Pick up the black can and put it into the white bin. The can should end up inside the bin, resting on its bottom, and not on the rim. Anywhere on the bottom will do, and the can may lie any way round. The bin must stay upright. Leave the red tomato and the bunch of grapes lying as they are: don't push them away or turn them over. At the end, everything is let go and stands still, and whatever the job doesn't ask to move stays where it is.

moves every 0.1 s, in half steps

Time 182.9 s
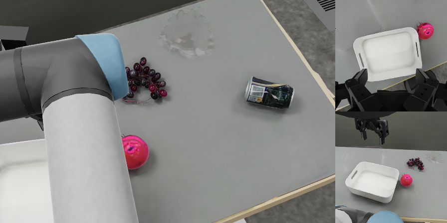C560 R439663338501600502600500492085

R522506510500494500500
R543510518500488500500
R587522537500474500500
R625534552500462500500
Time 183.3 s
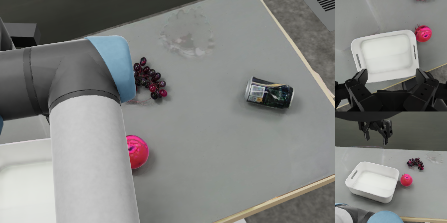C560 R443664340501600502600500497085

R658544566498452499500
R681552574498446499500
R694556580498442499500
R699560581498440499500
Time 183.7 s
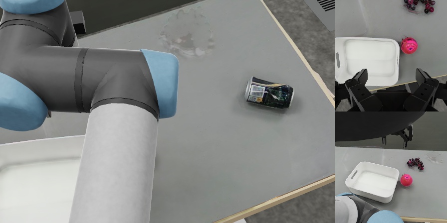C560 R463669350500600502598499519085

R703562583498438499500
R704564581498438499500
R704568581498438499500
R704570581498438499500
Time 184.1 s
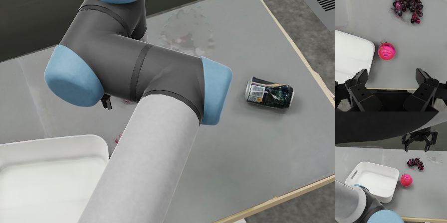C560 R487676360500600502590499543085

R702572580498438499500
R702574580498438501500
R701576582498438501500
R699580581498438501500
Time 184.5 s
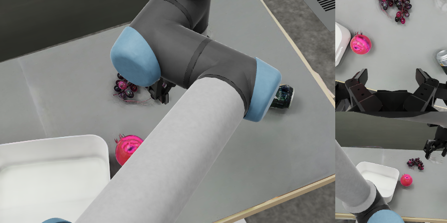C560 R511685370500600501576499565085

R699584581498438499500
R697588581500438500500
R696594580500438500500
R692600579500438500500
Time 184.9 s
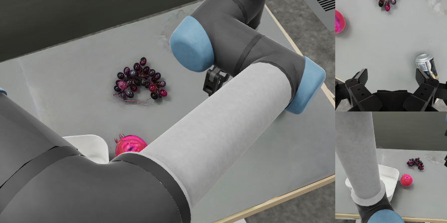C560 R535694380500600501557500582085

R683604575498440499500
R674610570498442499500
R648606558498450499500
R627602551498456499500
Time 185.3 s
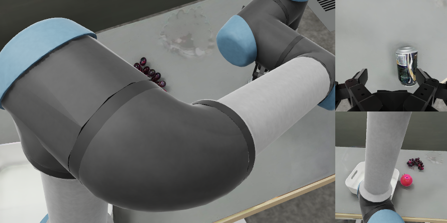C560 R555707389500600500535500594085

R595584537500466500500
R571570526500472500500
R545548517500482500500
R527530508500490500500
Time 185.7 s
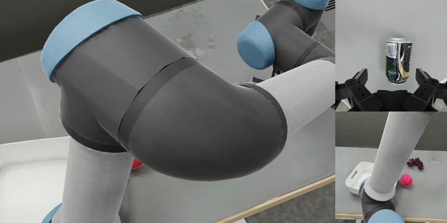C560 R564715393500600500523500597085

R515518504
R508510500
R504506499
R502504499
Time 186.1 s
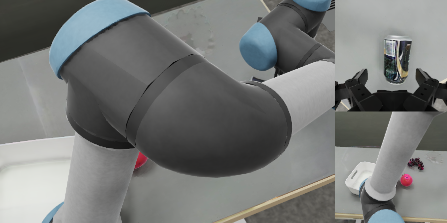C560 R566717394500600500522500598085

R502504499
hold
hold
hold
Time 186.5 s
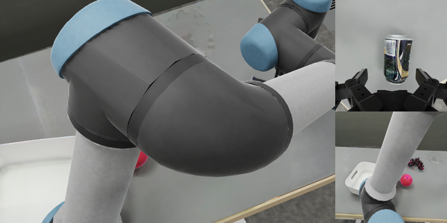C560 R566717394500600500522500598085

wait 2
R499506504
R500512508500502500500
R500518515500504500500
R501522517500506500500
R499520516
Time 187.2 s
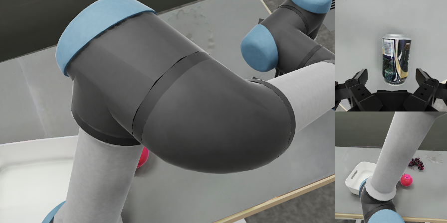C560 R567719395500600500524500597085

R498522516500506500500
R498526514500508500500
R497528512500508500500
R497528512500508500500
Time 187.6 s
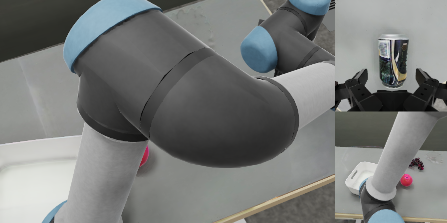C560 R567722396500600500527500596085

R495528509
R494530507
R493532504
R491534502
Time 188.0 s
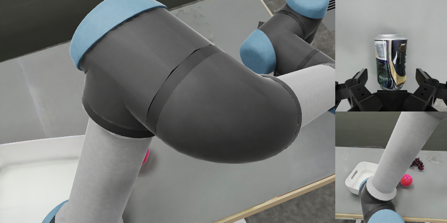C560 R567725397500600501529499596085

R489536501
R489536501
R489536501
R489536501
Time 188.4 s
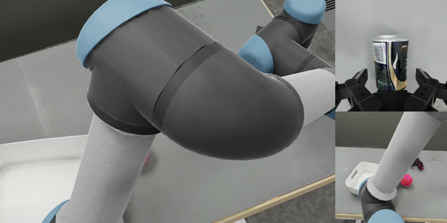C560 R567729397500600501529499596085

R489538501
R489538501
R487538501
R487536501
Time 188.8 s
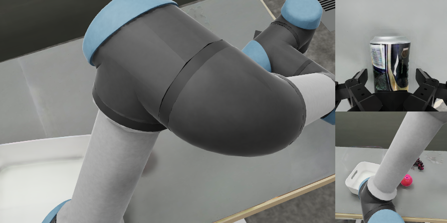C560 R566733397500600501529499596085

R490528499
R490522499
R492516500
R492512500499500502460
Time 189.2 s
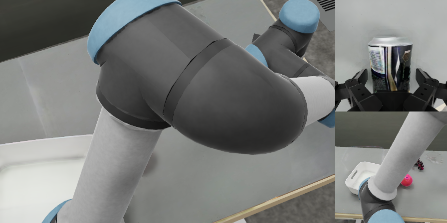C560 R566735397500600501529499596085

R492508500499500502460
R492506500499500502460
R492504500
R494504498498500501460
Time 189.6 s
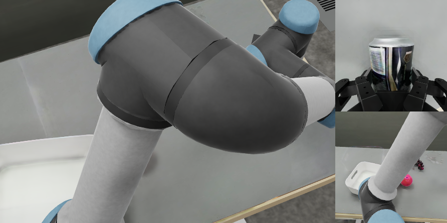C560 R566736397500600501529499596063

R494504498498500499460
R494504498498498499460
R494504498498498499460
R494504498
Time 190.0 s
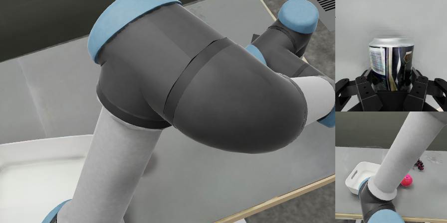C560 R566736398500600500529500596062

R494504498
R494504498
R494504498
R494504498
R496504499
R496504499
R497504497
R497504497
R497504497
R496504499
R496504499
R497484497
R497464497
R491414495
R487368494
R463332483
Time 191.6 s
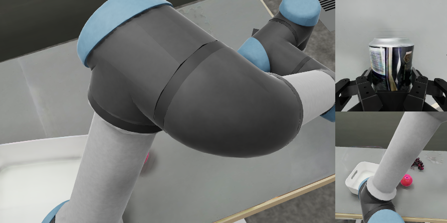C560 R565728397500600499528501596062

R439310472
R399322453
R367340435
R334380418
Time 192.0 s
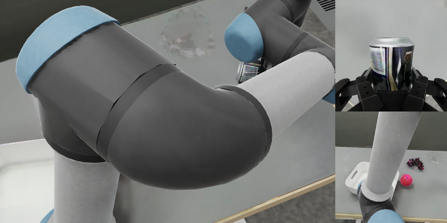C560 R554708392500600500528500596062

R312416407
R300450400
R293474396
R289488394
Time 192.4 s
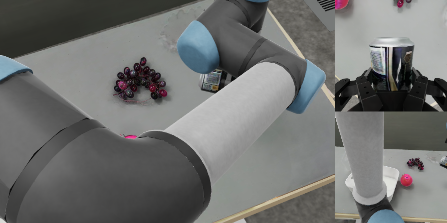C560 R531700381500600500528500596062

R287496392
R287500392
R287502392
R288504390
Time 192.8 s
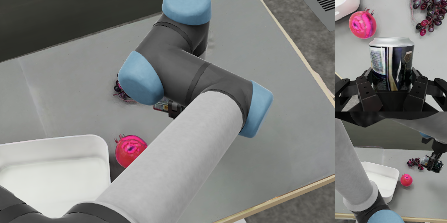C560 R506700369500600500528500596062

R288504390
R290504391
R290504391
R290504391
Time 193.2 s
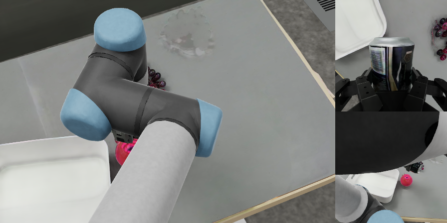C560 R480700356500600500528500596062

R290504389
R296504392
R299504393
R321504404
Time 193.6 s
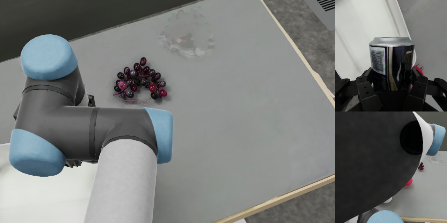C560 R455701344500600500528500596062

R342502414
R374502431
R403502446
R435500465
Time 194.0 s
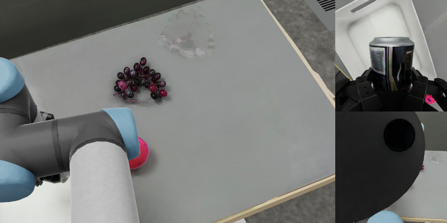C560 R439702335500600499528501596062

R460498480
R480496490
R490496497
R496496499
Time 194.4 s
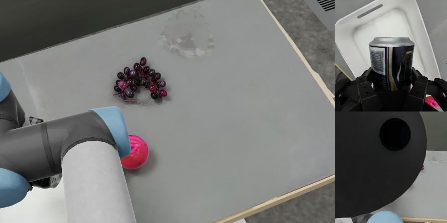C560 R436702333500600499528501596062

R498496501
R498496501
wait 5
R501522498
R501544498
R501588496
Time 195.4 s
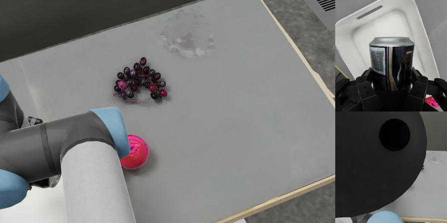C560 R435703334500600500528500596062

R501628496
R502648494
R502656494
R502642492
